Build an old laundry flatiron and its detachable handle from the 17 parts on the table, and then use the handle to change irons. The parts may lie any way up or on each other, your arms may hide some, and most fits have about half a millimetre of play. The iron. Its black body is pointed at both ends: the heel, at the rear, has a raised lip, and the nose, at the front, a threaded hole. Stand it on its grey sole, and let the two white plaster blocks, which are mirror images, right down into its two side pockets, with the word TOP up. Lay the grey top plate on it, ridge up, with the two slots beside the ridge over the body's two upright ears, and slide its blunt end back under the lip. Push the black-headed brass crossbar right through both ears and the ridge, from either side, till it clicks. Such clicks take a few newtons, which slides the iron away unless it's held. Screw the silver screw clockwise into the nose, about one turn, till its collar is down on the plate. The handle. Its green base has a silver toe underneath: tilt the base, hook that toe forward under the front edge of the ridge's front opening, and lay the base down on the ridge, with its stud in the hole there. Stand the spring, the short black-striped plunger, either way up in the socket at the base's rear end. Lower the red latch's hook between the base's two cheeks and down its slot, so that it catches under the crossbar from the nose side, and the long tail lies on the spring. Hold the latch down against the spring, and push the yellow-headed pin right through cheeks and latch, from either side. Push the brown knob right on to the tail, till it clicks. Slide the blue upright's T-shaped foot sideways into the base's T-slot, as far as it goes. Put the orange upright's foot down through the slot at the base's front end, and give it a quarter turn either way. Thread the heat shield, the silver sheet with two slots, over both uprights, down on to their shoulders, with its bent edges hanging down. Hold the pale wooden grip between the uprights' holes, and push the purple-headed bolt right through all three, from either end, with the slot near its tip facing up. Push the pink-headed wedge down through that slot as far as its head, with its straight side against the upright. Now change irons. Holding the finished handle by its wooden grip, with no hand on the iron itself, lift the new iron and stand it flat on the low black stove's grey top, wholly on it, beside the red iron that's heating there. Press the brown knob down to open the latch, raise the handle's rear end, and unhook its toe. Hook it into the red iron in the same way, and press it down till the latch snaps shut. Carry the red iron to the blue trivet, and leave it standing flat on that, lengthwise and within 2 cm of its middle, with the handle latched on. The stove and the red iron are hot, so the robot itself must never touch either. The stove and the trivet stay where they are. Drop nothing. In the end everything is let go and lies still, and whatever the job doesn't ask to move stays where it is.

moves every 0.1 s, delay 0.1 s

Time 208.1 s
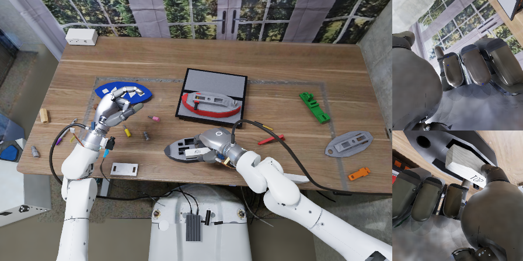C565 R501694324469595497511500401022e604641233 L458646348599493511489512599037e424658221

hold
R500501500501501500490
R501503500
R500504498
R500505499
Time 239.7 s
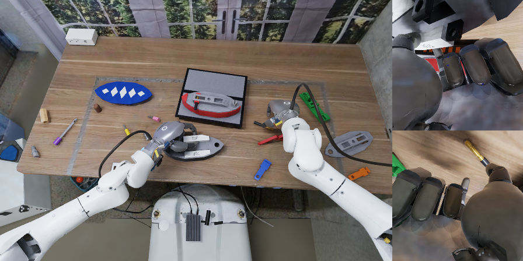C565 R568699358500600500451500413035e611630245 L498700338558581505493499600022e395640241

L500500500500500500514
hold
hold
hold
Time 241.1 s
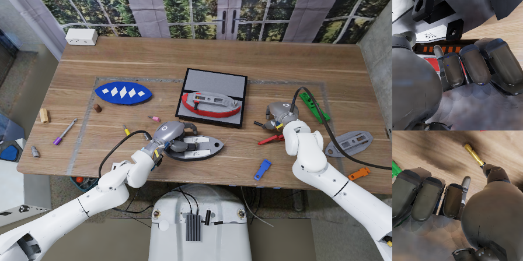C565 R569704358499600502456501410026e611630243 L498700339558581505493499600034e395640241

R507516497
R502513499499500500492
R500514498499500500492
R500509499
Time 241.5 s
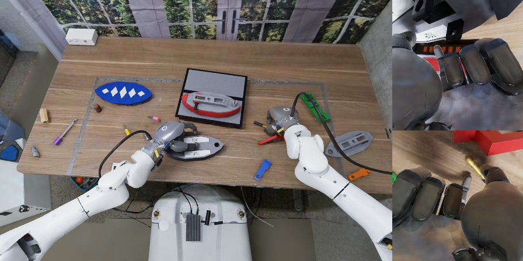C565 R571710357499600501457500410018e611631242 L498700339558581505493499600034e395640241

R500503500
R500503499500500500485
R500503499499500500485
R501502499
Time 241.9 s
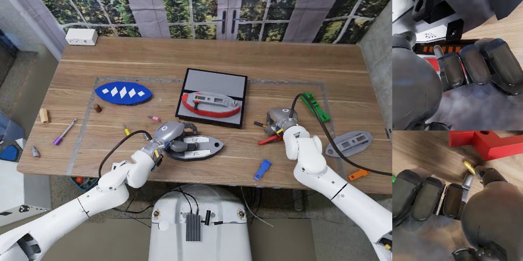C565 R571711357500600501457501410004e611632242 L498700339558581505493499600034e395640241

R501502499
R501502499
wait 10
R500491499 L497490500
R500480499 L494481500
R490467493500493501499 L489471496504502504500
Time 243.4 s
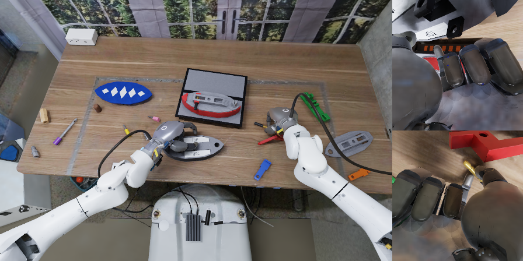C565 R571710356500600499457499410004e612630242 L497698338558581505493499600034e394638241

R480460486499487503499 L486467490508505507500
R467460476497480504499 L487471482514510510500
R459461470496475505499 L488477477517514514500
R453463474498472504499 L490483475517515515500
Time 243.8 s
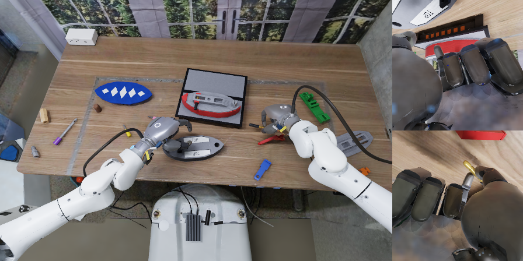C565 R560696348495600494478493403004e618621240 L492686334549586513504483599034e386629239

R452464481500471504499 L490485476517516515500
R447465490502470504499 L491489478516517515500
R448466499505470504499e488516521 L491490481516517515500
R445469505507471505499e481523530 L491489484516517516500
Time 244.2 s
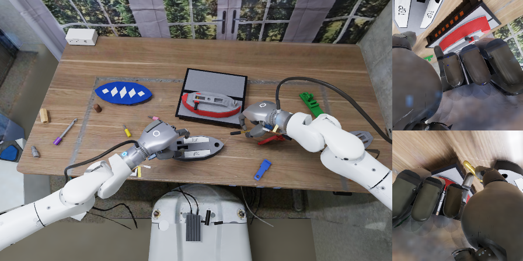C565 R539684340492599490521492403004e619615244 L488680325533591526532463587034e379617237

R445470508507472505499 L491490484516517516500
R445471509509472503499 L492490486515517516500e493478496
R443473508510472503499 L492491487515517516500e495479497
R443477503512472501499 L492491488515517516500
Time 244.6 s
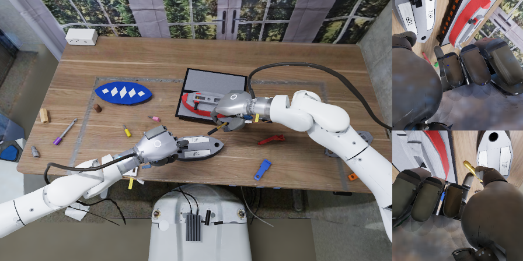C565 R517674340489599496559503419004e610623258 L484677319520589540561456566034e375607237

R444480499515473500499 L493491487514517516500
R448484493516477499499 L494490489515518516500
R454489489517481498499 L494490490515518517500
R465493489514486498499 L494490492514518516500
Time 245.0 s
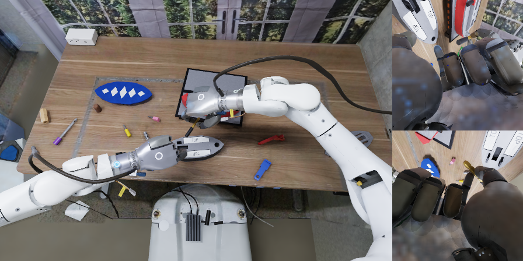C565 R496668339490599513583516447004e599625272 L481674314512583555585463538034e374599236

R473493489510489499499 L494488493514518516500
R486496496506494499499 L495487495515519516496
R494496498 L498486497515520515500
R499497500 L499486500513520515500e503518507
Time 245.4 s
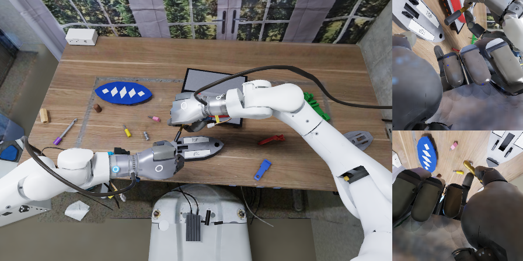C565 R487667336489597523589520460004e595626275 L479671311510573568598480507033e374598236

R499498500 L501483504513520515500e505527512
R500498501 L503479508514520514500
R500498501 L504479510513521514500
L505483511511519512500e512520531
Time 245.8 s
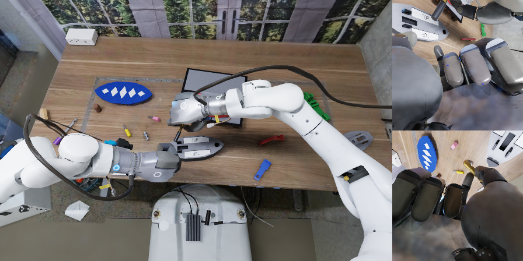C565 R487666336489597524589520460004e594626275 L478666312516563576597504476032e376605242

L507486514510517511500e512515531
L508496515506510506500
L509505516502504502500
L504507508
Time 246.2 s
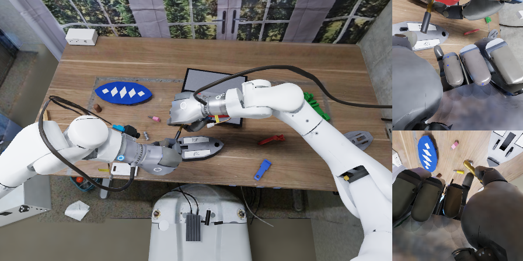C565 R487666336489596524589520460004e594626275 L480663318523556580589520460032e380611252

L502503501
hold
hold
hold
